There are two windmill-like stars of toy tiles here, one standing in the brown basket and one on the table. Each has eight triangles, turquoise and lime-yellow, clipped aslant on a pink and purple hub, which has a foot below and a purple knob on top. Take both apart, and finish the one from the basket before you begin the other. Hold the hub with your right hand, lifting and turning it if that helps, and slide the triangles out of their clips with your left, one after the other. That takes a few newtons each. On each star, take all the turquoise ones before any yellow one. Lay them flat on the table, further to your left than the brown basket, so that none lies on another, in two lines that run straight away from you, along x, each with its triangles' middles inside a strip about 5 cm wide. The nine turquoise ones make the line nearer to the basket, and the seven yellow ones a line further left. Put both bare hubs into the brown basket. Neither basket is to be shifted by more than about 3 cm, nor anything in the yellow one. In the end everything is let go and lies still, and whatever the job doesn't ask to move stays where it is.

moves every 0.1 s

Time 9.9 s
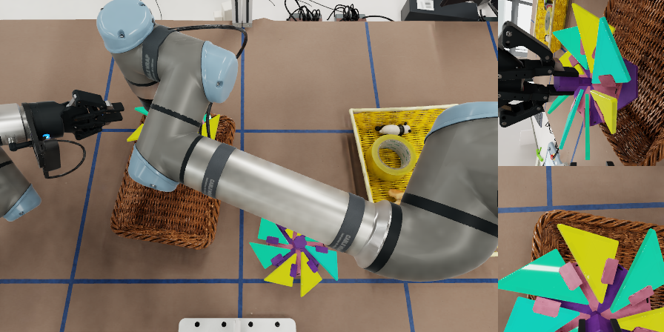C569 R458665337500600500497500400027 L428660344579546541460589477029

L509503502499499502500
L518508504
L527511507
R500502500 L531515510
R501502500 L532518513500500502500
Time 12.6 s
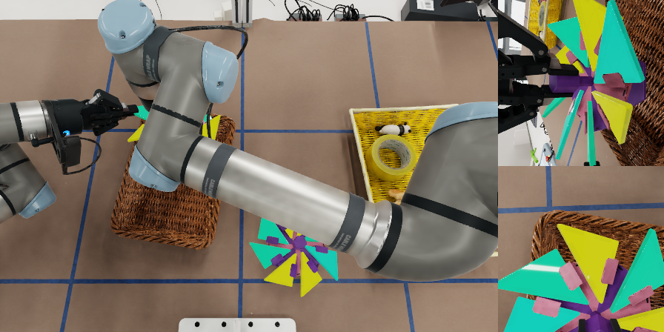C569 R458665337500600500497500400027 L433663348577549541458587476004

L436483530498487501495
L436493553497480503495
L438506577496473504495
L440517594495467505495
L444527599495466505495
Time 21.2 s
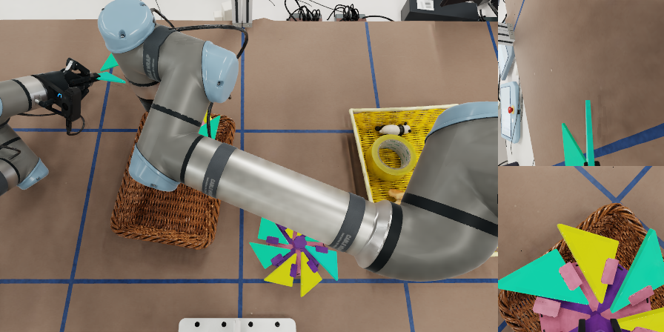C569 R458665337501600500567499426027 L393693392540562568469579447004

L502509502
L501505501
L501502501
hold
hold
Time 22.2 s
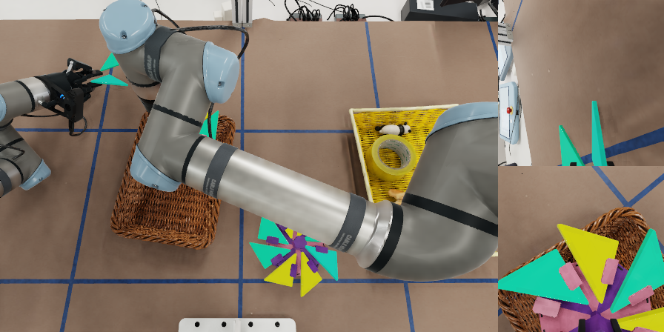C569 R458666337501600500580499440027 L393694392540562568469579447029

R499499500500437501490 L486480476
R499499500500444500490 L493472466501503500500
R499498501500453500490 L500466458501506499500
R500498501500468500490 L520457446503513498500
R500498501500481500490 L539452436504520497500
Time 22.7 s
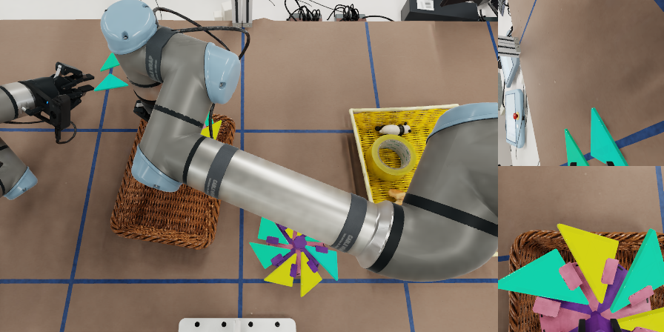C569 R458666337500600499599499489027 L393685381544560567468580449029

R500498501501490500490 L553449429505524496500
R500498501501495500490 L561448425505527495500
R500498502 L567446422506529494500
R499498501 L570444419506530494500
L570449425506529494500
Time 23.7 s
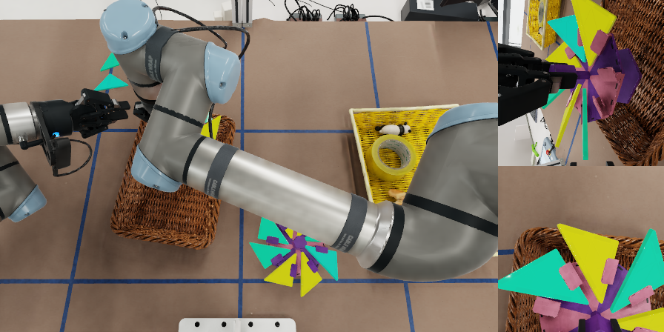C569 R458665337501600500600499496027 L430662347576549543457587476029

L538515508501503500500
L528514509
L518509507
L510506505
L505503503
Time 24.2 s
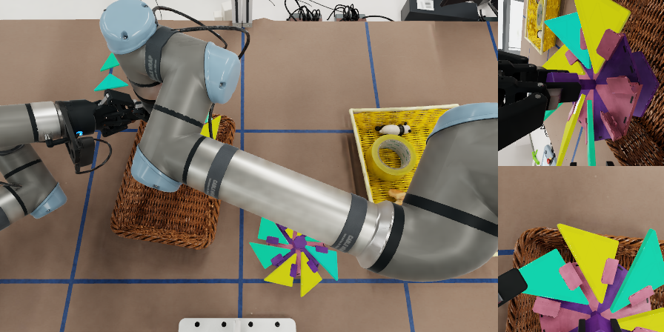C569 R458665337501600500600499495027 L440666349577549541457587478029

L502502501
hold
hold
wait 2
L500500500500500500470
L500500500500500500470
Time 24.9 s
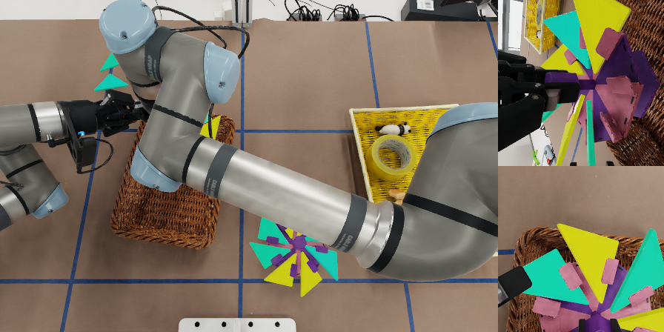C569 R458665337501600500600500495027 L441666349577549542457587478029

L500500500500500500470
L500499501
L499499500500500500486
L499499500500500500495
L493496498500500500495
L488492495500500500495
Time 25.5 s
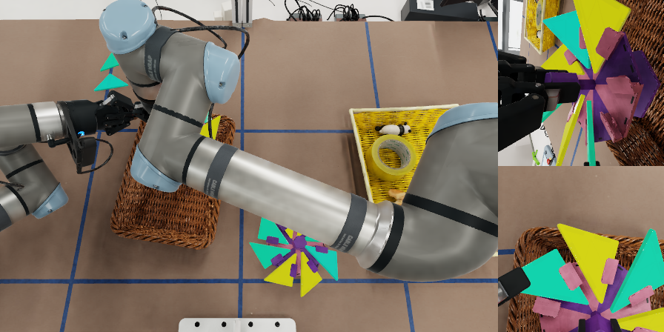C569 R458665337501600500600500495027 L441666349577549541457587478004

L472483492
L457475489
L441472491499498500495
L430472492499497500495
L424494510497490502495
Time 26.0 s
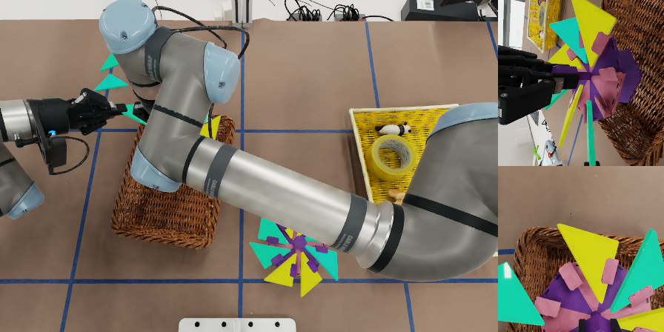C569 R458665337500600500600500495027 L428660346576549542457587477004

L421516528496483504495
L423541545494477506495
L424559558493472507495
L428569564493470508495
L432572567493469508495
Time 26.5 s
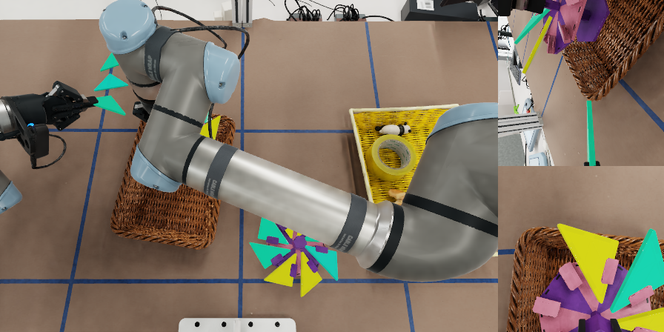C569 R458665337501600500600500495027 L405671359562556555459583462004

L445567557494474507495
L457561547495479505495
L473552533497486503495
L486546521498492502495
L494535513499496501495
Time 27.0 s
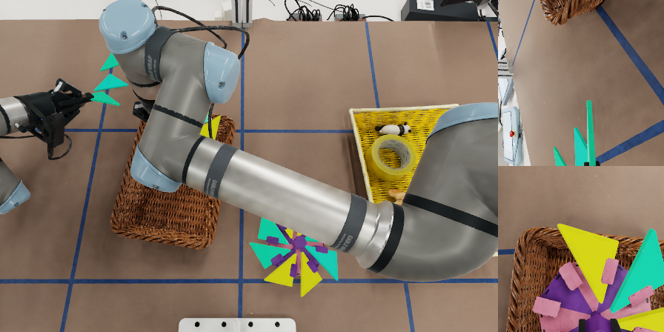C569 R458665337501600500600499495027 L393689373547561563463579451004

L499527508
L501518504
L501511502
L501506501
L501503500
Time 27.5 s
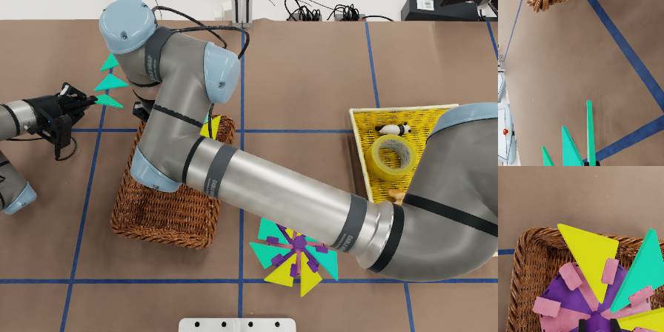C569 R458665337501600500600499495027 L393694374546562564464579450004

hold
hold
hold
R501500500500493500490 L500500500500500500525
R501500500500486500490 L499499499500500500525
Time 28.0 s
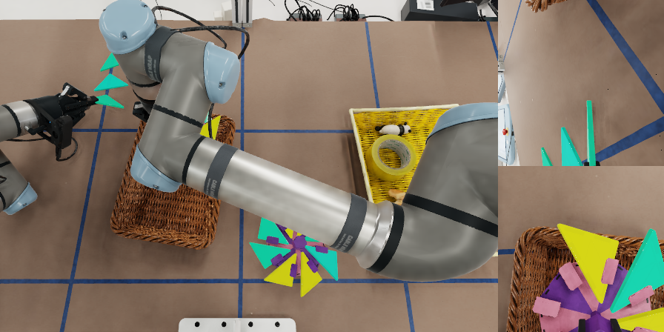C569 R458665337500600500600500497027 L393695374546562564464579450004

R501500500500468500490 L496495496500500500525
R501501500500452500490 L494492492500500500525
R501501500500438500490 L489484484500500500512
R500500501500429500490 L484477477
R500500501500424500490 L496467469501504499500
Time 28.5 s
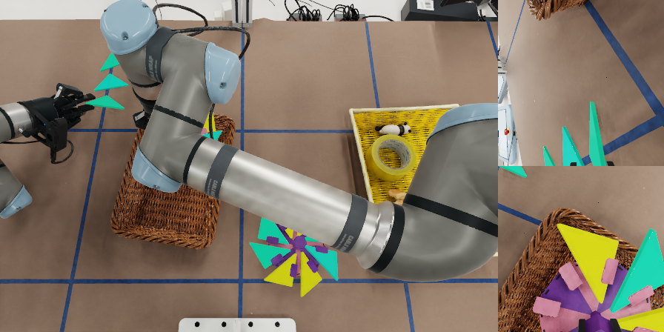C569 R458665337500600500589500545027 L392692371547562563464579450029

R501500501500421500490 L508458463502508498500
R501500502500421500490 L533449457504515497500
R501500502500422500490 L553442452505520495500
R501500502500434500490 L569438449506525494500
R501500501500446500490 L580436446506527494500
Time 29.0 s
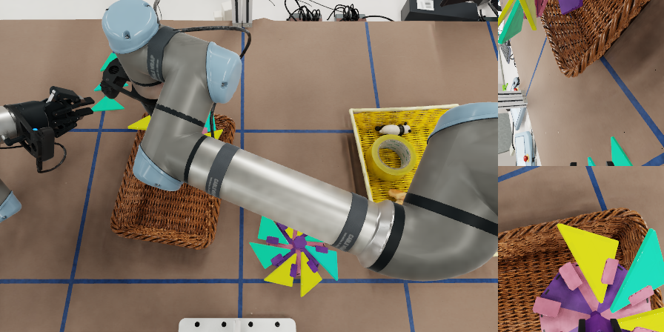C569 R458666337500600500530500595027 L402677358558557558460582459029

R500499501500464500490 L585438448506528494500
R500499501500478500490 L586441450506527494500
R500498501500488500490 L582460466505522495500
R499498501500494500490 L579478481504517496500
R499498501 L568496497503511497500
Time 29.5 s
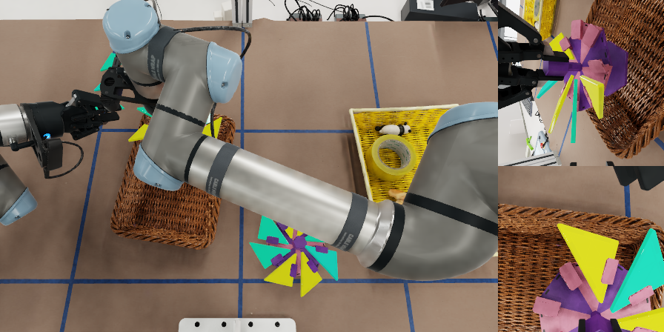C569 R458666337500600500505500600027 L427662346574551544456586474029

R499498501 L559509508502507498500
L543514511501504499500
L532514511
L520510508
L512506505
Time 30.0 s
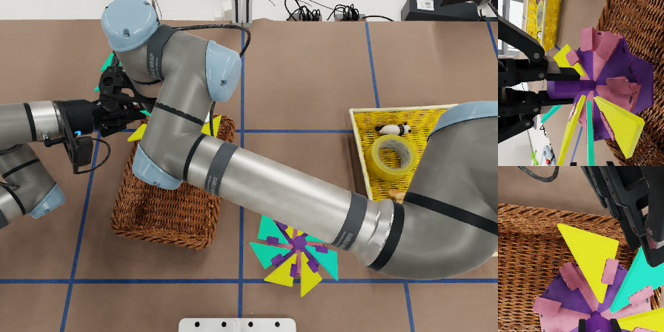C569 R458665337500600500504500600027 L440665349577549541457587477029

L506503503
L503501501
hold
hold
hold
hold
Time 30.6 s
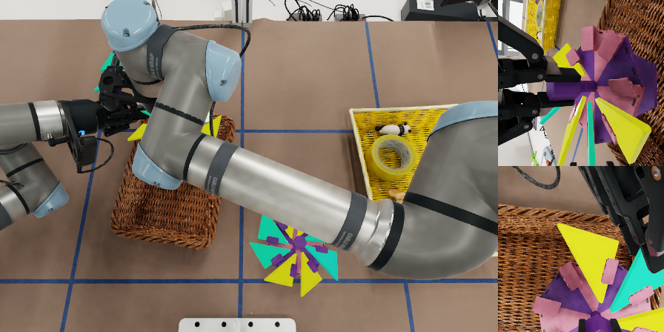C569 R458665337500600500505500600027 L441666349577549541457587477029

L500501500500500500470
L500501500500500500470
L500500501500500500470
hold
L499499500500500500486
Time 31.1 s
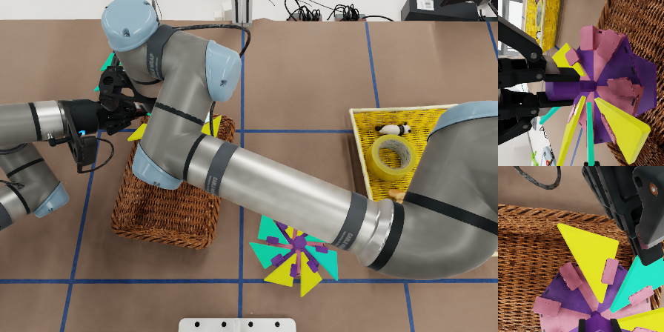C569 R458665337500600500505500600027 L442666349577549541456587477004

L499499500500500500495
L494496498500500500495
L490493496500500500495
L477486491
L465479488
L448470484
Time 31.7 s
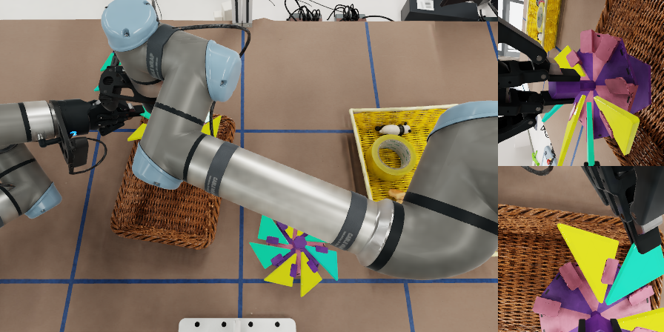C569 R458665337500600500505500600027 L437663347577549541456587478004

L435462480
L425462482499497501495
L420464484499496501495
L419489498497489504495
L420512512495482506495
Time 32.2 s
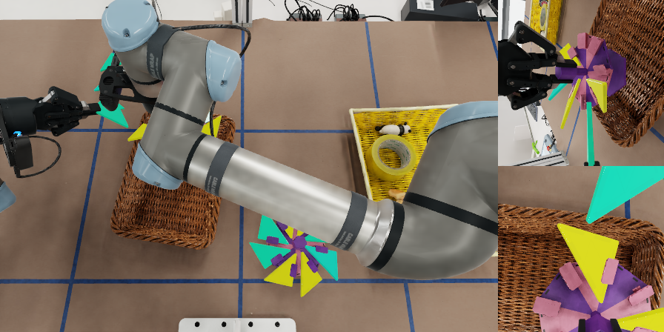C569 R458665337500600500505500600027 L418654343576550542456587476004

L429542523494478507495
L437564530494476508495
L446582532494477507495
L453594530494479507495
L466588525495484506495
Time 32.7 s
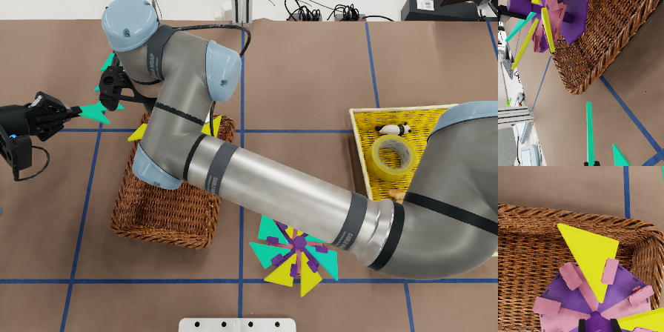C569 R458665337500600500505500600027 L397673351559559555457581460004

L476578520497488504495
L487562514498492503495
L494550510499495501495
L499536506
L501527504
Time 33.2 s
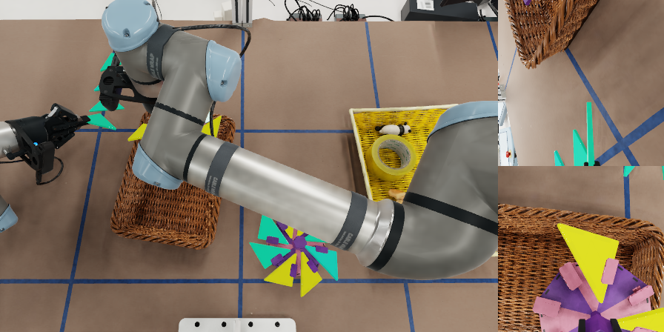C569 R458665337500600500505500600027 L393691356553561559459579455004

L501517502
L501511501
L501506500
L500503500
hold
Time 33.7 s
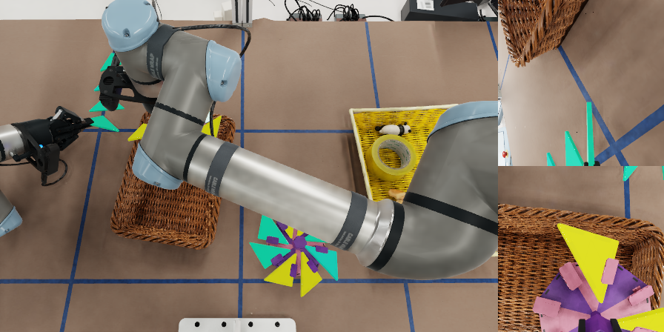C569 R458665337500600500505500600027 L393694356553561559459579454004

hold
R500500500500493500490 L500501500500500500525
R500500500500486500490 L500500499500500500525
R500500500500468500490 L498497497500500500525
R500500500500452500490 L495494494500500500525
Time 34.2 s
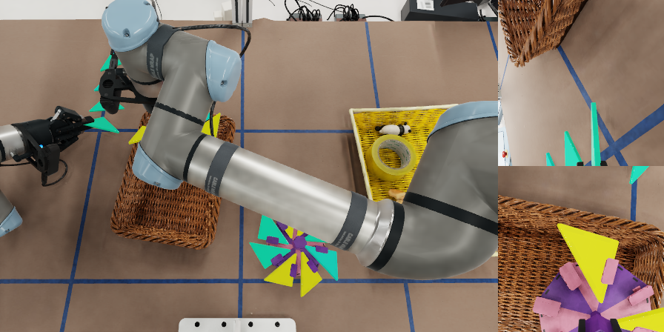C569 R458665337500600500493500600027 L393694356553561559459579454023

R500500500500438500490 L489486487500500500512
R500500501500429500490 L483479480
R499500501500424500490 L493468477500503499500
R499499501500421500490 L504459475501506498500
R498498501500421500490 L529449478502511497500
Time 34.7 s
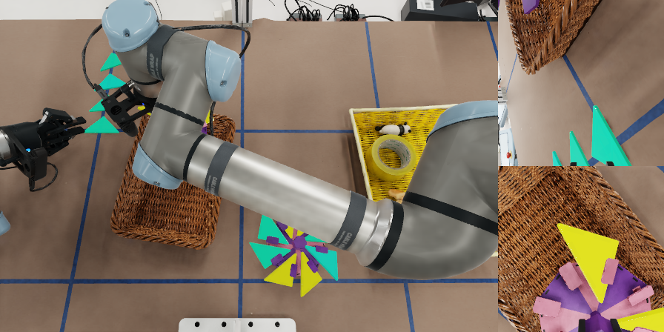C569 R459666337500600500435500576027 L391689351554561558459579455029

R498498500500422500490 L550443480504515495500
R498498500500434500490 L569437483505519494500
R498499500500446500490 L582433484505521493500
R499499500500464500490 L589435487505522493500
R499499500500478500490 L593438489505522493500
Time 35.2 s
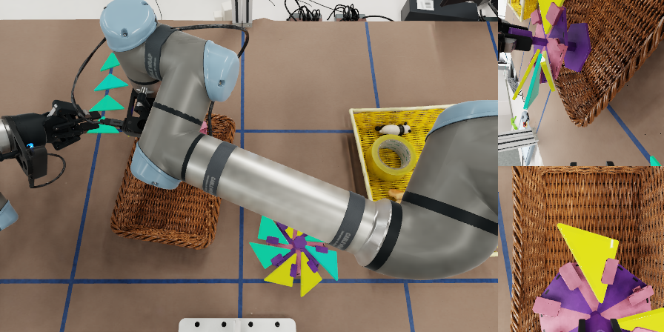C569 R458666337500600500401500516027 L409672346567555550457583465029

R499499500500488500490 L588458499504517494500
R499499500500494500490 L582478507504513496500
L568496513503508497500
L556510516502505499500
L541513514
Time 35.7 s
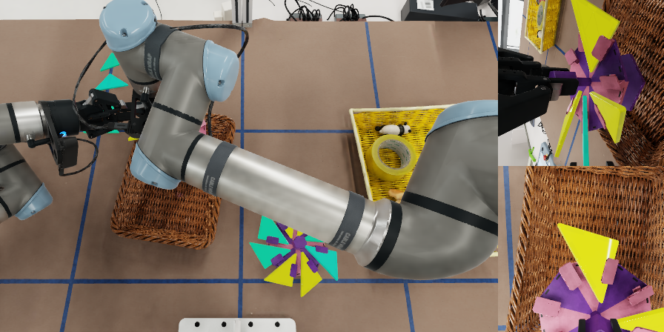C569 R458665337500600500400500504027 L435663347576550541457587475029

L530512512
L519509508
L511505505
L506503503
L503501501
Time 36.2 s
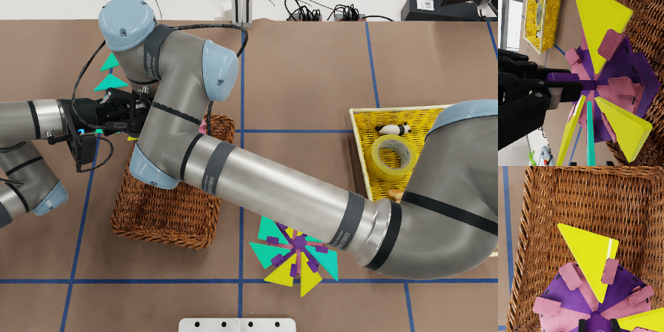C569 R458665337500600500400500505027 L441666350577550540456587476029

hold
hold
hold
hold
L500500501500500500470
L500500501500500500470
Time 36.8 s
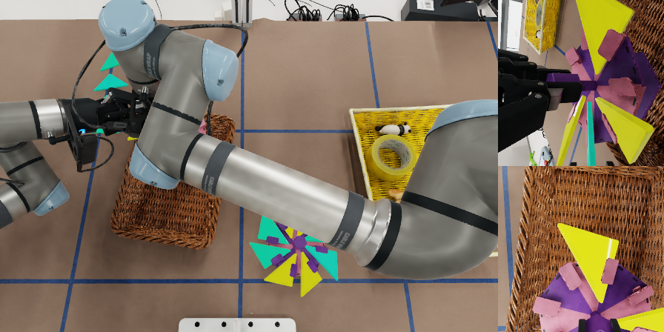C569 R458665337500600500400500505027 L441666350577550540456587476029

L500500501499500500470
hold
L499499500499500500486
L498499500500500500495
L494496498500500500495
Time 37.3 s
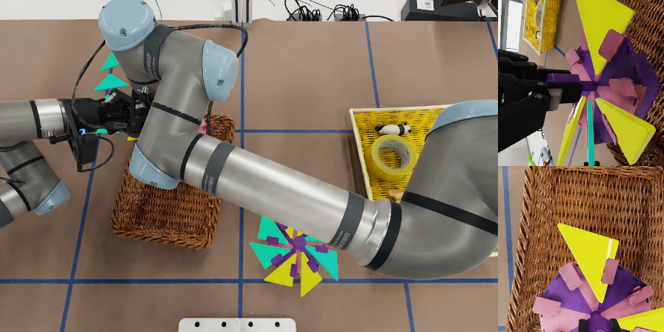C569 R458665337500600500400500505027 L442666350577550540456587476004

L489493496500500500495
L475484491
L462477487
L445468483
L433461479
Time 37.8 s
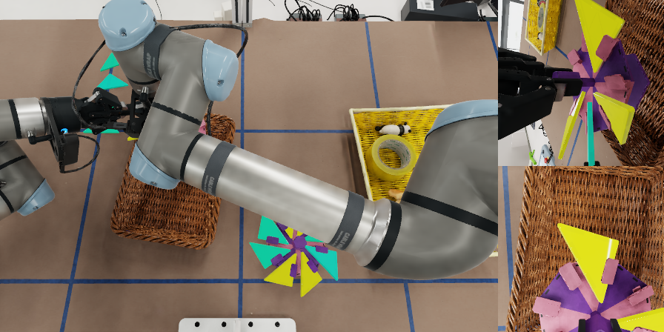C569 R458665337500600500400500505027 L433661347577550540456586475004

L425462478500499500495
L421464478500498500495
L415485480499493503495
L410504483498490505495
L418535486496486507495
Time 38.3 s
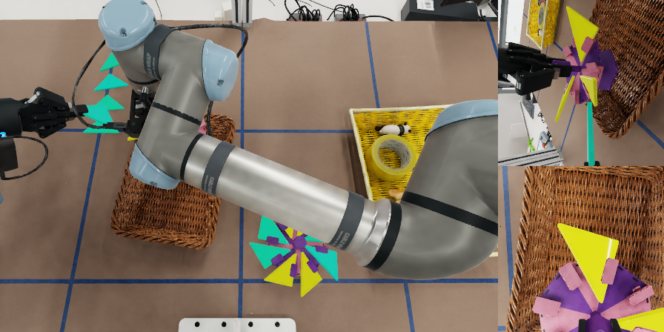C569 R458665337500600500400500505027 L409654341574552543456585473004

L428560488496484508495
L447582490496484508495
L463599491495484508495
L478593493496488507495
L488582495497490505495
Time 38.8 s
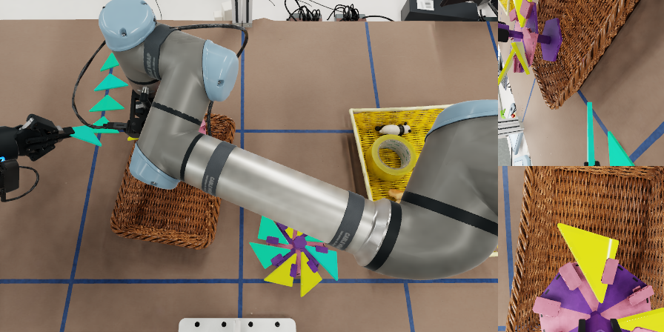C569 R458665337500600500400500505027 L393677339562560551454580461004

L496565498498494503495
L501552500499497502495
L503539501
L504529501
L503519501
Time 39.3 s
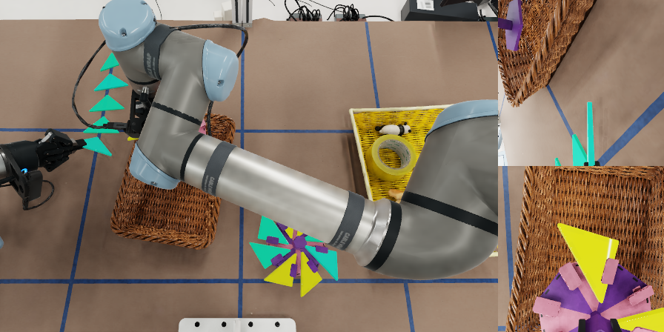C569 R458665337500600500400500505027 L393692339559562552454579459004

L502511500
L502506500
L502503499
L501502499
hold
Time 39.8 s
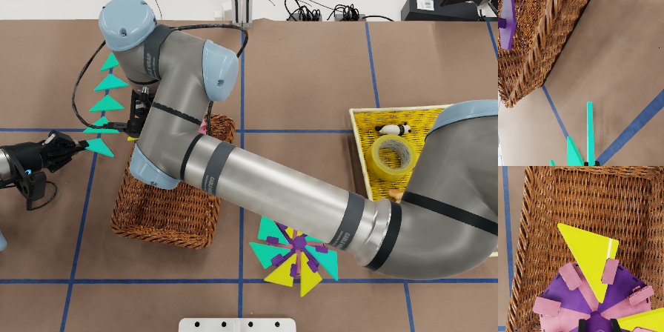C569 R458665337500600500400500505027 L393694339559562552454579458004

hold
hold
R500500500500494500490 L500500499500500500525
R500500500500488500490 L500499500500500500525
R500500500500473500490 L497496497500500500525
R500500500500460500490 L494493495500500500525
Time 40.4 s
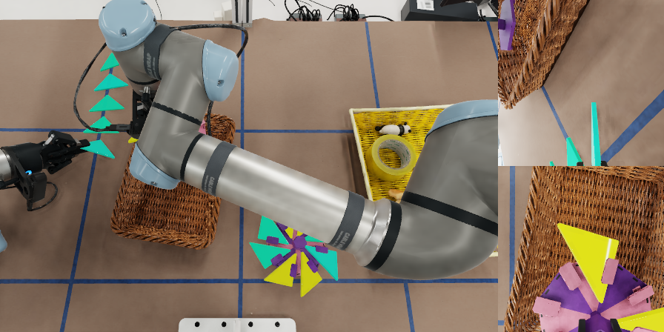C569 R458665337500600500400500495027 L394694339559562552454579459023

R500500500500447500490 L487485489500500500512
R499500500500438500490 L481479483
R499500499500444500490 L491468485501502499500
R499500499500453500490 L502459488501504498500
R499500499500468500490 L528450498502507496500
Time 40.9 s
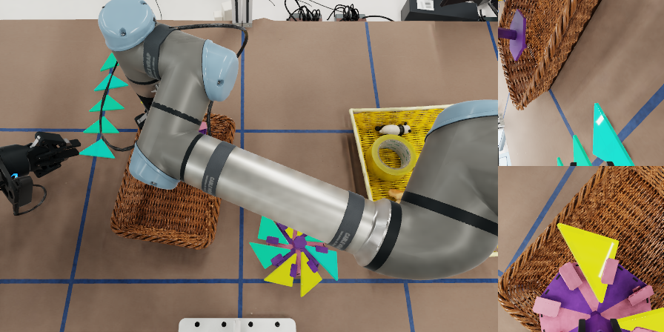C569 R458665337500600500418500443027 L391687335560561552454579460029

R499500499500480500490 L549444506503510495500
R500500499500489500490 L569438514504513493500
R500501499500495500490 L584433519505514493500
L591435523505515492500
L594438525505515492500
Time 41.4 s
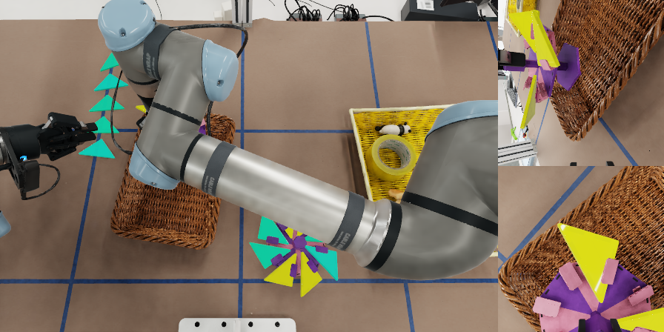C569 R458665337500600500425500433027 L412670339570555546455584469029

L589459527504512494500
L583478529503509495500
L568496527502505497500
L555509525501503499500
L541513519
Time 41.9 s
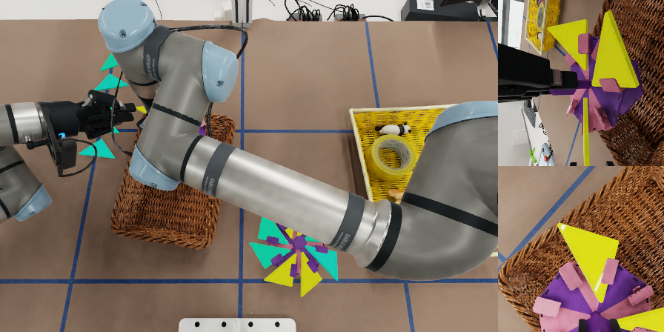C569 R458665337500600500426500433027 L435663347577550541457587476029

L530513515
L519509510
L511506506
L506503503
L503502501
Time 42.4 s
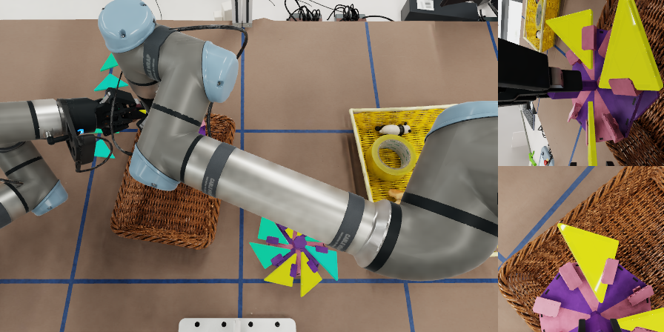C569 R458665337500600500425500433027 L441666350577550540456587476029

L501501501
hold
hold
hold
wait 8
L500500500500500500470
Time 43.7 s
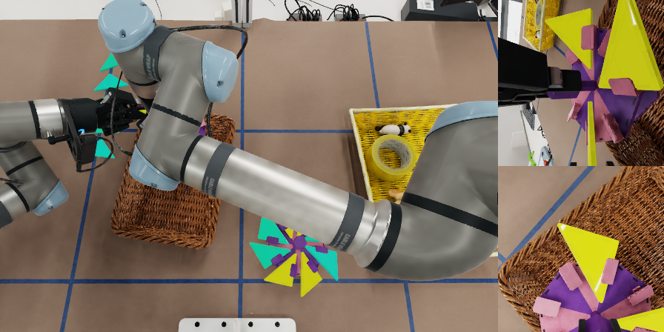C569 R458665337500600500426500433027 L441666350577550540456587476029

L500500500500500500470
L500500500500500500470
hold
L500500499500500500486
L499499499500500500495
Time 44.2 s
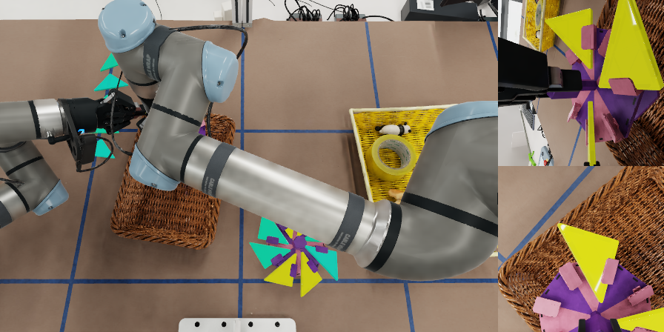C569 R458665337500600500426500433027 L441666350577550540456587476004

L492495497500500500495
L486492495500500500495
L469482491
L454474489
L438470492499498500495
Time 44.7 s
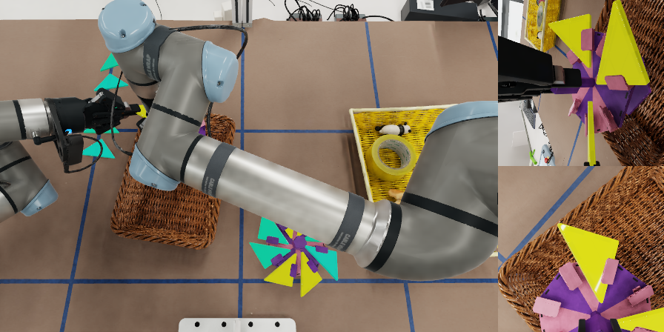C569 R458665337500600500426500433027 L435662348577550540456587476004

L427468495499496500495
L418479514498490501495
L412491530498484502495
L409505548497478504495
L406515561496474504495
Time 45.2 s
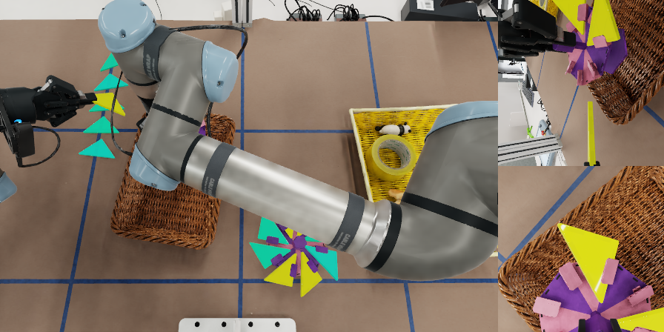C569 R458665337500600500426500433027 L411657353571552548458586469004

L405528568496472505495
L406537571495471505495
L409547571496471505495
L413555570496471505495
L414561568496472505495
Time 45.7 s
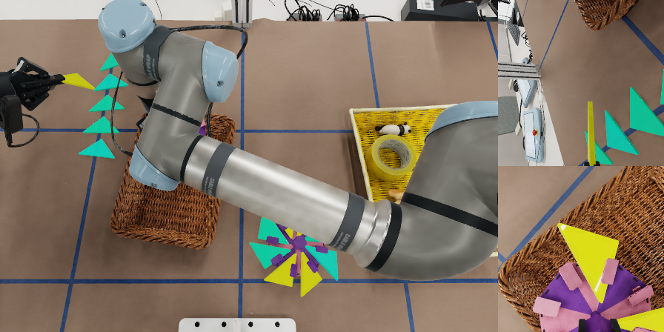C569 R458665337500600500426500433027 L383669374551558564466582454004

L416565567496472505495
L431561557497477504495
L446556547498482503495
L466548533499488502495
L481542522499493501495
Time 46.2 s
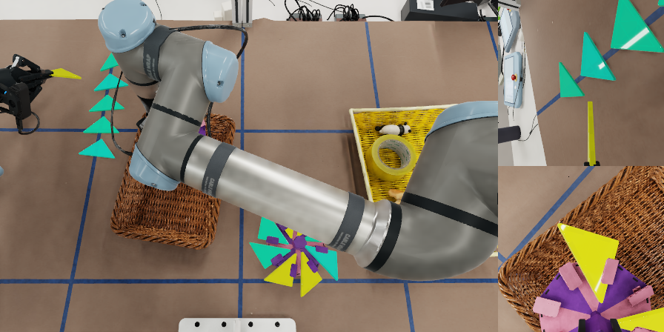C569 R458665337500600500426500433027 L364685389534561571474579445004

L492534513499497500495
L499527507
L501518504
L502511502
L503506501
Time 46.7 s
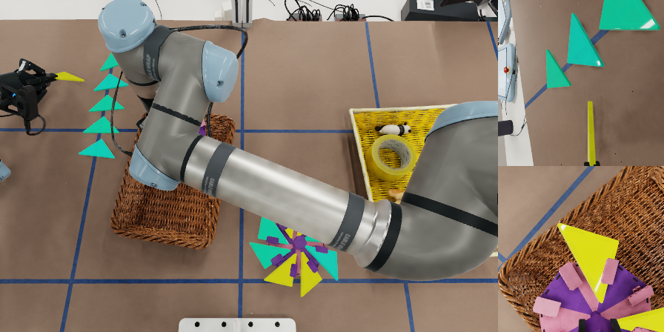C569 R458665337500600500426500433027 L361694393532562572475579443004

L503503500
L503502500
L503502500
L502502500
hold
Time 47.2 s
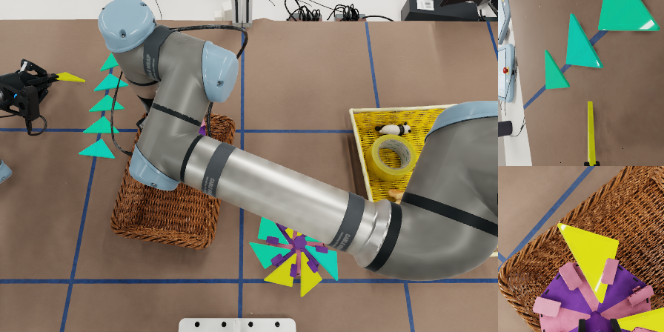C569 R458665337500600500426500433027 L362694393532562572475579443004

hold
hold
hold
R500500500500507500490 L500499500500500500525
R500500500500514500490 L499499499500500500525
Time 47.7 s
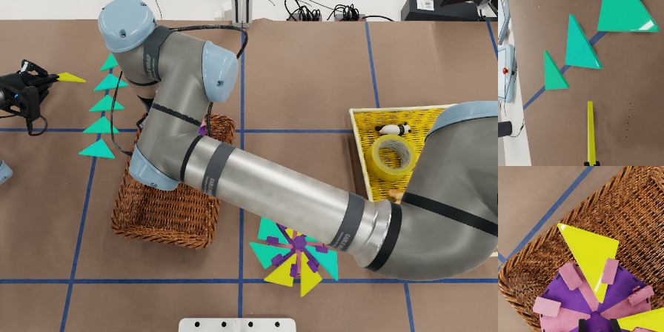C569 R458665337500600500425500434027 L362695393533562572475579443004

R500500500500532500490 L498495495500500500525
R500500500500547500490 L495492491500499500525
R500500500500561500490 L491485481500500501512
R499499500500571500490 L489478474
R499499500500576500490 L502471465501504500500
